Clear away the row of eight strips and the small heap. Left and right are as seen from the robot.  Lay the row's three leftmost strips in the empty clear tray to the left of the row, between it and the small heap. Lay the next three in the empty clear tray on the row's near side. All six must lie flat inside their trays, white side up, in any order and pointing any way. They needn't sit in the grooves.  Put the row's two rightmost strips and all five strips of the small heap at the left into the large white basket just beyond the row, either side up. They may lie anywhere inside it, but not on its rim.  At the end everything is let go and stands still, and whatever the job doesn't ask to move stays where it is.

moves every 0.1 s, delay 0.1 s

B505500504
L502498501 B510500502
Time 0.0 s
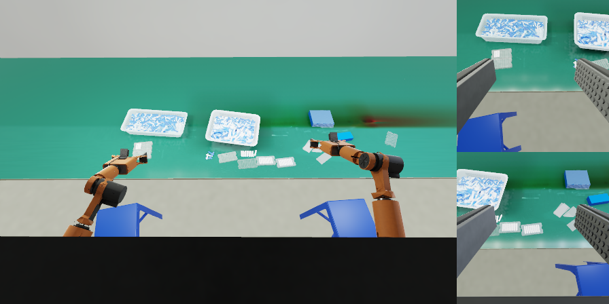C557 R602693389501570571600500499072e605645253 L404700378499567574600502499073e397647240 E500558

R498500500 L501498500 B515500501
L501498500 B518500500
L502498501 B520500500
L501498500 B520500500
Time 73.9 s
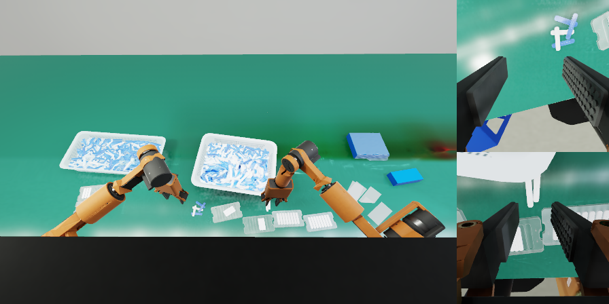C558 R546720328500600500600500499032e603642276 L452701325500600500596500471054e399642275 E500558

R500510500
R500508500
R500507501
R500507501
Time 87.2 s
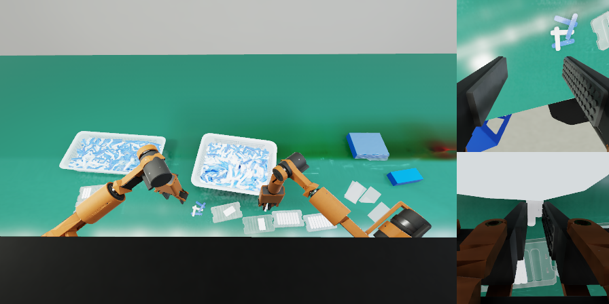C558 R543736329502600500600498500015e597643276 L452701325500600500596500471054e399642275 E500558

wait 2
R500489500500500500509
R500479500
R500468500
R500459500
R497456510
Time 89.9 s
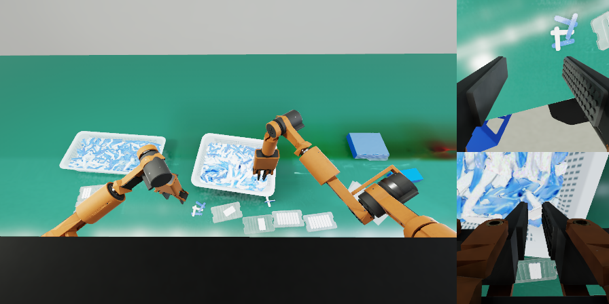C558 R536712354501600500600499499014e586630296 L452701325500600500596500471054e399642275 E500558

R499505501
R499505501
R499504500
R499504500
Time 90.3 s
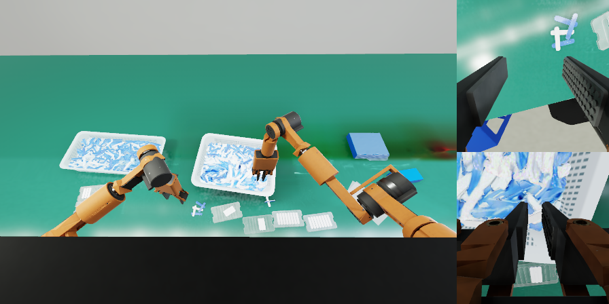C558 R536715354501600500600499499014e586630296 L452701325500600500596500471054e399642275 E500558

R500504501
R500504501
R499504500
R499504500
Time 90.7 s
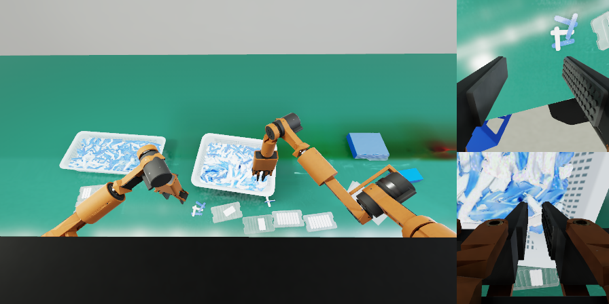C558 R536716354501600500600499499014e585630296 L452701325500600500596500471054e399642275 E500558

R500504500
R500504501
R499504501
R499504500
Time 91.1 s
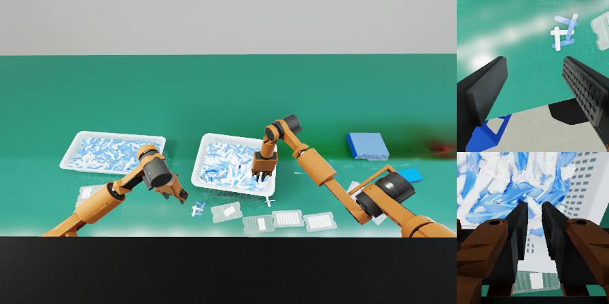C558 R536718355501600500600499499014e585630296 L452701325500600500596500471054e399642275 E500558

hold
hold
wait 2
R500486501501499501514
R500473500502498501500
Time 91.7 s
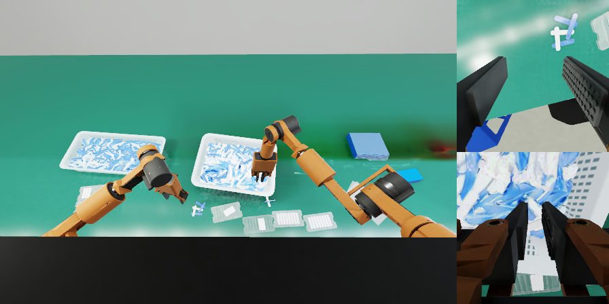C558 R535718355501600501600499500016e586631295 L452701325500600500596500471054e399642275 E500558

R507473488506497501500
R513476477508496501496
R514490478505497500504
R510499485503498500500
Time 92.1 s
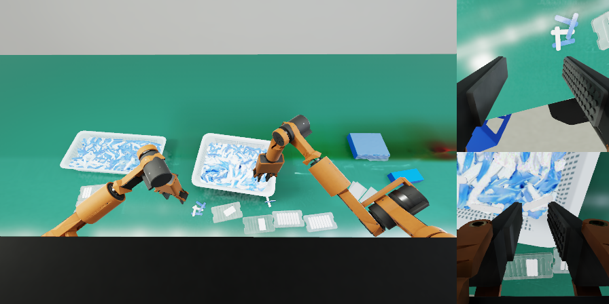C558 R538707349498600509600501505025e594635289 L452701325500600500596500471054e399642275 E500558

R508501487503498500505
R507501487
R507500488502499500500
R507500488503499500500
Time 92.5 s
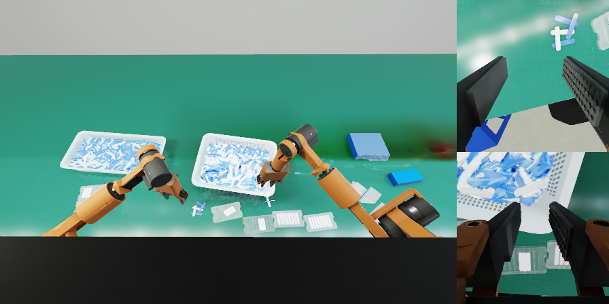C558 R541707344498599513600501508029e600639283 L452701325500600500596500471054e399642275 E500558

R507501488503499500500
R507501488503498500510
R507501488503498500510
R507502488503499500507
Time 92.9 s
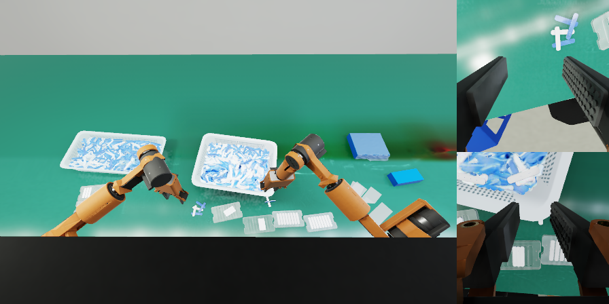C558 R544707338497598518599501511036e606642276 L452701325500600500596500471054e399642275 E500558

R507502487503499501500
R507502487503498501500
R507502488
R507502489502499500500e507504483
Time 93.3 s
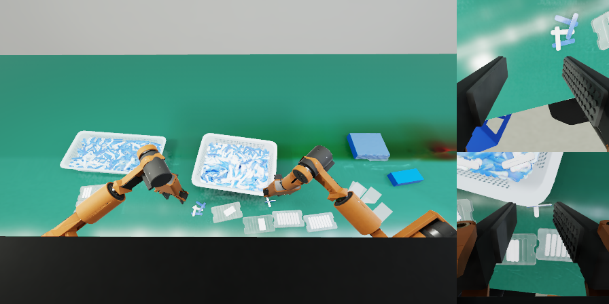C558 R547708332496597522599501513037e611644270 L452701325500600500596500471054e399642275 E500558

R505506493503499500514e506504483
R503512495503499500514
R502513496503498500510
R502513495
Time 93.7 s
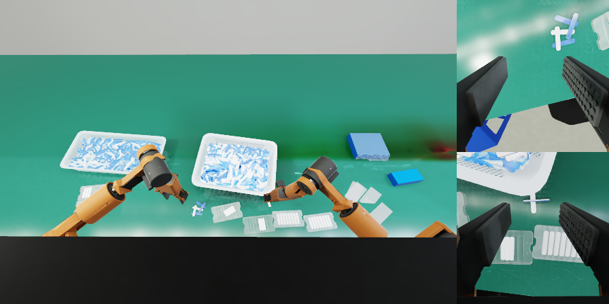C558 R548712330495596527599501515049e614645264 L452701325500600500596500471054e399642275 E500558

R502513496502499500500
R502513496503499500500
R502510496502499500500
R501510499502499500511
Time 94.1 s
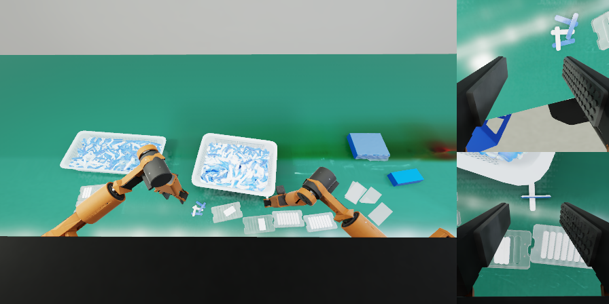C558 R549717329495595529599500517049e616646260 L452701325500600500596500471054e399642275 E500558

R500513502502499501511
R500513502501499501508
R500512502501499500500
R499510502
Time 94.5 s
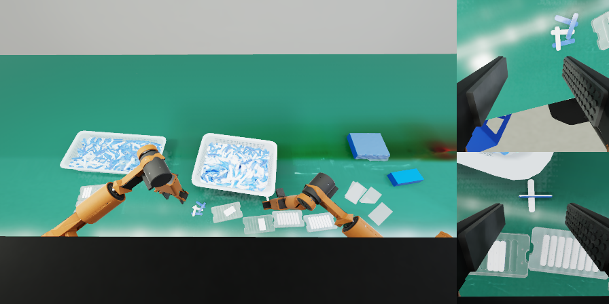C558 R549723329494595532598501518059e617646258 L452701325500600500596500471054e399642275 E500558

R499509501501499500500
R499508501
R500507501501500500500
R500505503
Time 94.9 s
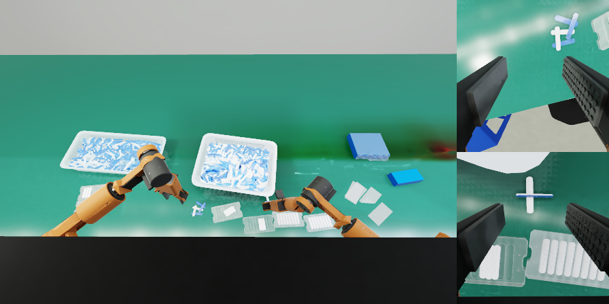C558 R550726330494594533598500519059e617646257 L452701325500600500596500471054e399642275 E500558

R499505504
R499504504
R499503504
R499503503
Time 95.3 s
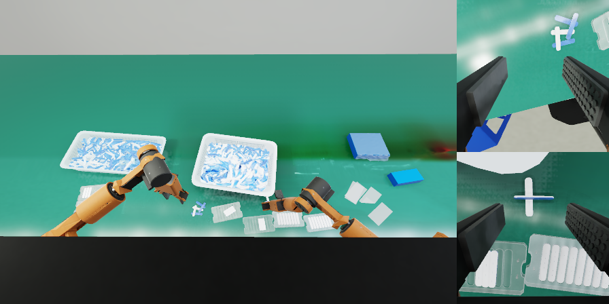C558 R549729331494594533598500519059e617646258 L452701325500600500596500471054e399642275 E500558

R499503503
R499503503
R499503503
R500503503
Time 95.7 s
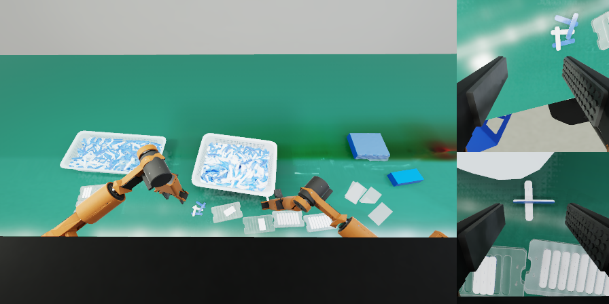C558 R549730333494594533598500519059e616646258 L452701325500600500596500471054e399642275 E500558

R500503504
R499503504
R499502503
R499502503
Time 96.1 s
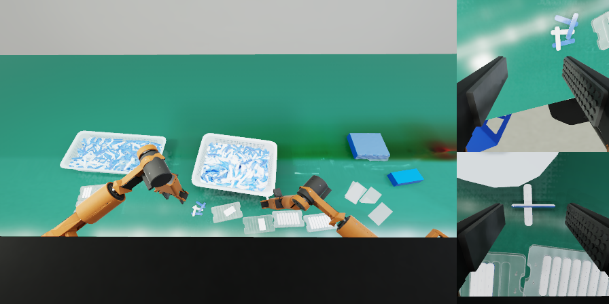C558 R549731334494594533598500519059e615646259 L452701325500600500596500471054e399642275 E500558

R499503503
R499502502
hold
hold
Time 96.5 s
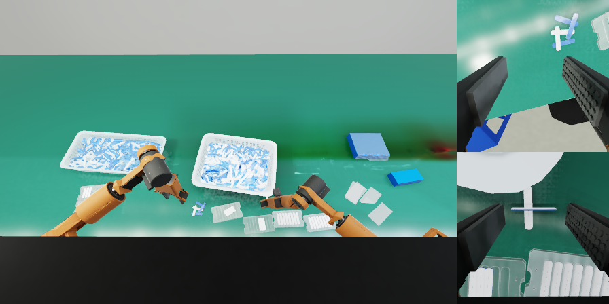C558 R549732335494594533598500519059e614646260 L452701325500600500596500471054e399642275 E500558

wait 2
R500501502
R499502503
R499503503
R499503503
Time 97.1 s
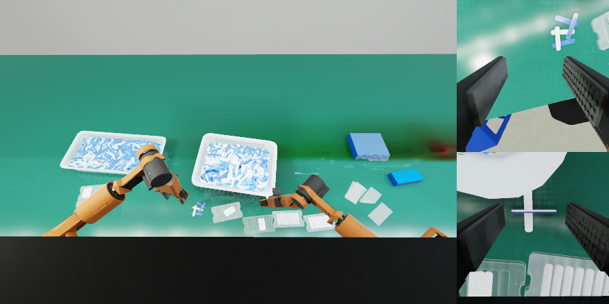C558 R549733336494594533598500519059e614646260 L452701325500600500596500471054e399642275 E500558

R499503503
R499503503
R499503503
R499502503
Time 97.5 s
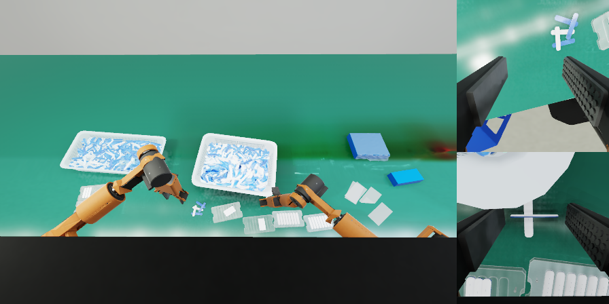C558 R548735337494594533598500519059e613646261 L452701325500600500596500471054e399642275 E500558

R499502502501500500500
R499502501
R500502500
R500502500
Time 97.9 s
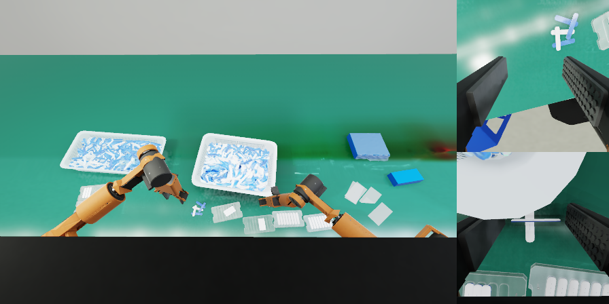C558 R548735338494594534598500519059e613646261 L452701325500600500596500471054e399642275 E500558

R500503500
R500503500
R500502500
R500502500
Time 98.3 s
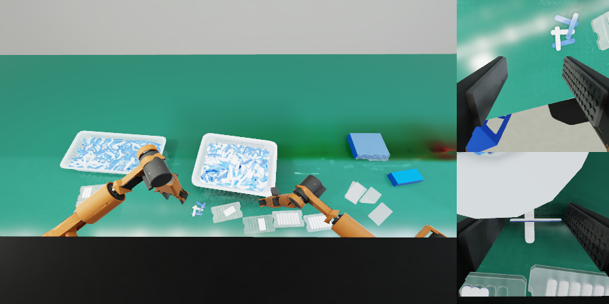C558 R548737338494594534598500519059e613646261 L452701325500600500596500471054e399642275 E500558

R500503500
R500500500
R500500500
hold
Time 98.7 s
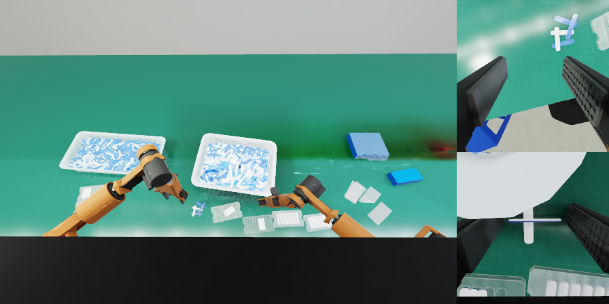C558 R548737338494594534598500519061e612646261 L452701325500600500596500471054e399642275 E500558

R500499500
R501499499
hold
R500498499500500500495
R500496498500500500495
R500498499500500500492
R500500500500500500492
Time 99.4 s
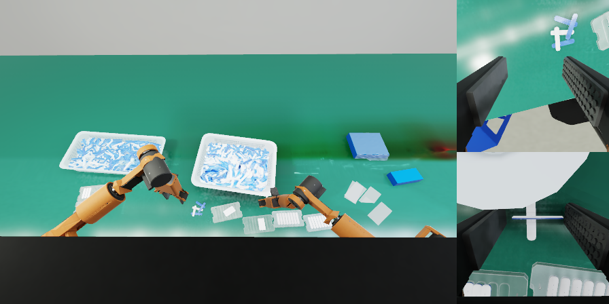C558 R547736337493594534598500520056e613646261 L452701325500600500596500471054e399642275 E500558

R500500500500500500492
R500499500500500500492
R500500500500500500492
R500500500500500500492
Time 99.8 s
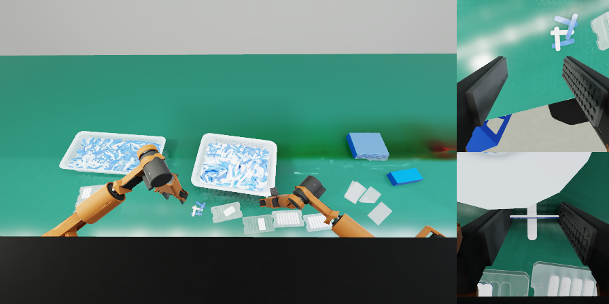C558 R547736337493594534598500520046e613646261 L452701325500600500596500471054e399642275 E500558

R500500500500500500492
R500500500500500500495
R500500500500500500495
R500500500500500500506
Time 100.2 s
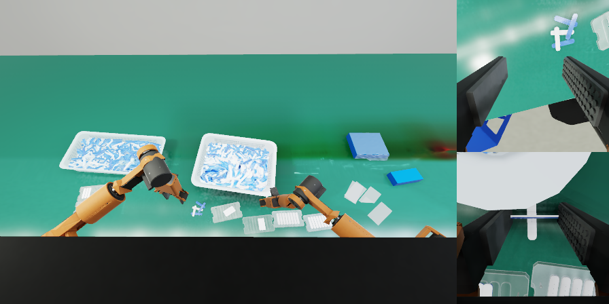C558 R547736337493594534598500520045e613646261 L452701325500600500596500471054e399642275 E500558

hold
hold
hold
R504492494
R508484489
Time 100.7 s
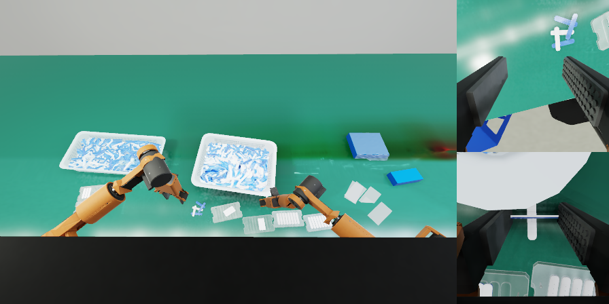C558 R547735337493594534598500520045e613646260 L452701325500600500596500471054e399642275 E500558

R511474485498500500500
R512466483497500499500
R512459484495500499500
R511454485493501499500
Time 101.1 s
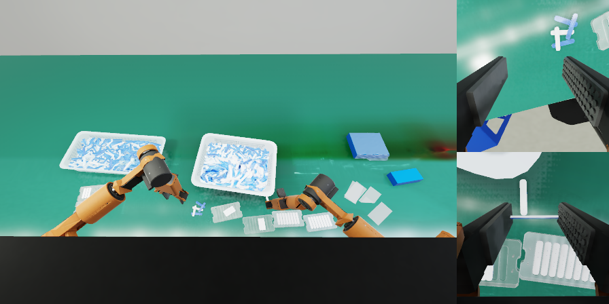C558 R552723330494595531598500520045e618645259 L452701325500600500596500471054e399642275 E500558

R507452491492501498500
R502452495492500498500e487496524
R496472503495500499500e485498518
R492493510
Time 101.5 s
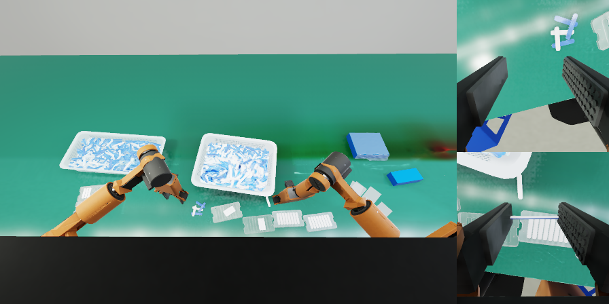C558 R554703327497598520598499519045e617643267 L452701325500600500596500471054e399642275 E500558

R491499511498499500500
R491500511
R491499511498500500500
R491499510
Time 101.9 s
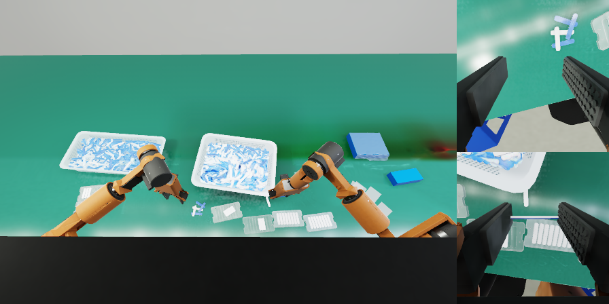C558 R551704332497599517598500519045e612642272 L452701325500600500596500471054e399642275 E500558

R491499511499500500500
R493499509
R493500508499500499500
R492501510498500499500
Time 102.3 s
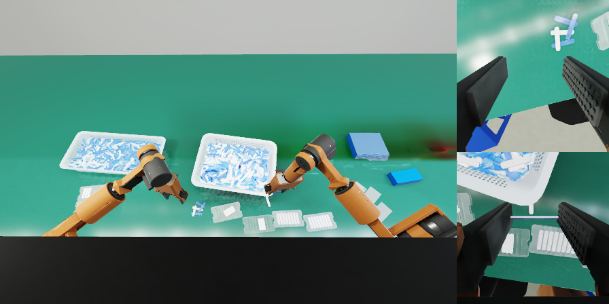C558 R547704336497599515598500519045e608641277 L452701325500600500596500471054e399642275 E500558

R491500511
R491500511499500500500
R491501511498500500500
R491500511
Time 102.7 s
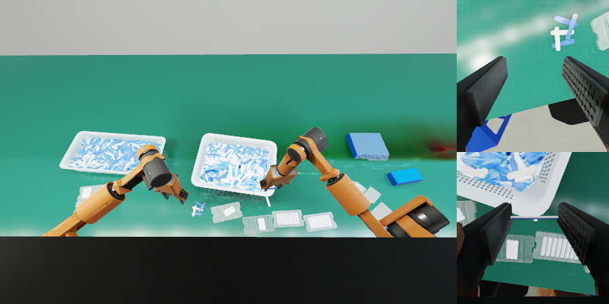C558 R544704340498599513598499519045e603640281 L452701325500600500596500471054e399642275 E500558

R491500511499500500500
R492501508
R492500508498500500500
R492501510
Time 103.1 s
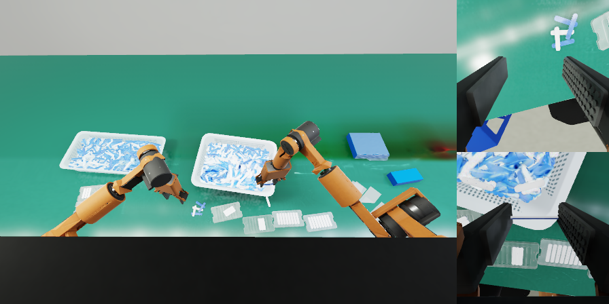C558 R541705344498599510598500519045e598637286 L452701325500600500596500471054e399642275 E500558

R491501511499500500500
R491501511498500499500
R491501511
R491500511
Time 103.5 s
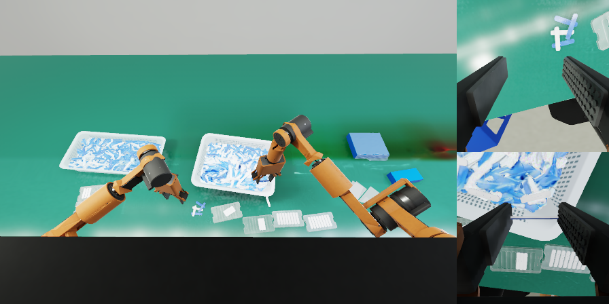C558 R537706349499600508598499519045e593635290 L452701325500600500596500471054e399642275 E500558

R491501511498500500500
R494501507
R496505504
R496509504499500500500
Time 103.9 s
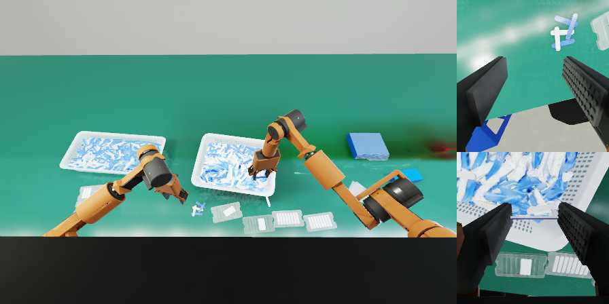C558 R534706352499600506598500519045e590632294 L452701325500600500596500471054e399642275 E500558

R496510504498500500500
R496509504
R497508503499500499500
R498507503
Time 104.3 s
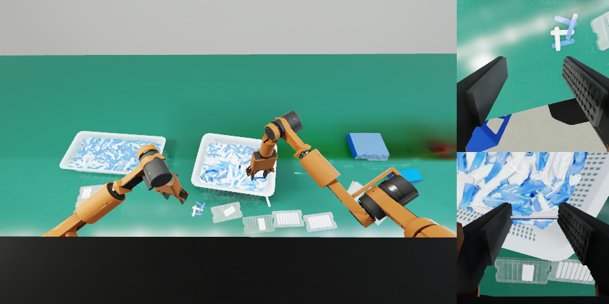C558 R533711354499600504598500518045e587631295 L452701325500600500596500471054e399642275 E500558

R497506503499499500500
R498503502
R499503501
R500505500499500500500
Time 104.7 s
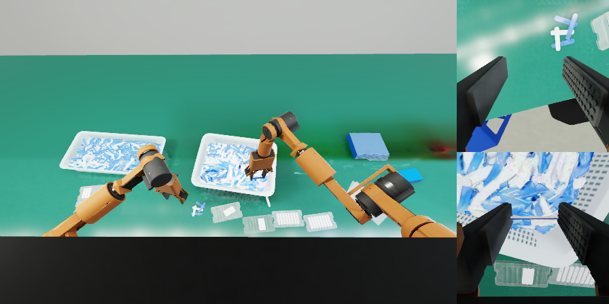C558 R532713355500600503598499519045e585630296 L452701325500600500596500471054e399642275 E500558

R500505500
R500505500
R500504500
R500504500
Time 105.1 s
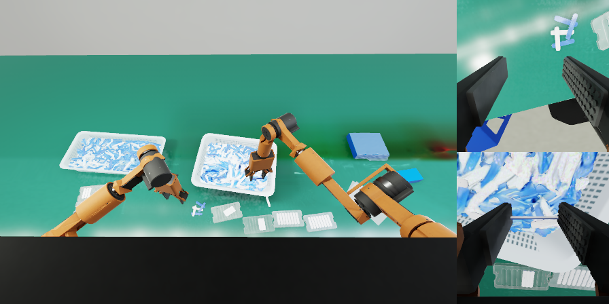C558 R532715355500600502598500519045e584630296 L452701325500600500596500471054e399642275 E500558

R500504499499500500500
R500504499
R499504500
R499504500
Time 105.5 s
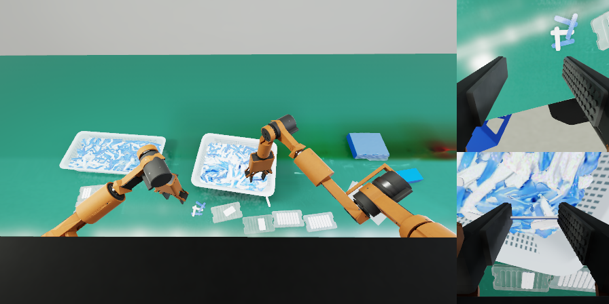C558 R532717355500600501598500519045e583630296 L452701325500600500596500471054e399642275 E500558

R500504500499500500500
R500504500
R499504501
R500503500
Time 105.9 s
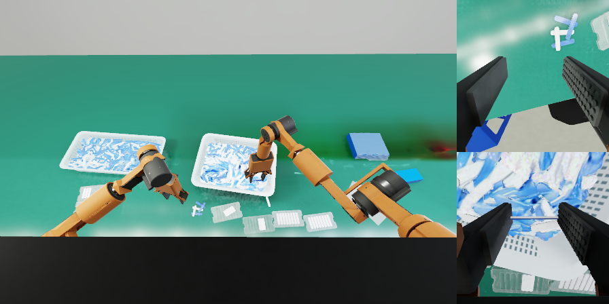C558 R532719355500600500598500519045e582630296 L452701325500600500596500471054e399642275 E500558

hold
hold
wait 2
R500500500500500500514
R500500500500500500511
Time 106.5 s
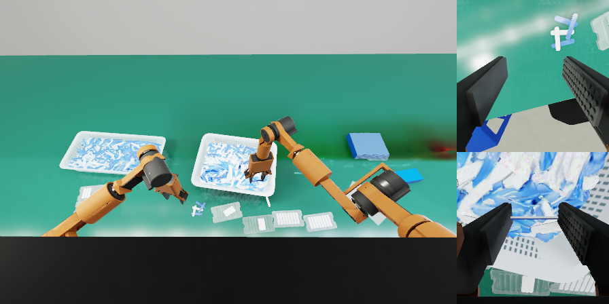C558 R532720355500600500598500519046e582630296 L452701325500600500596500471054e399642275 E500558

R500497500500500500510
R500494500
R500480500500500500494
R500468500500500499495
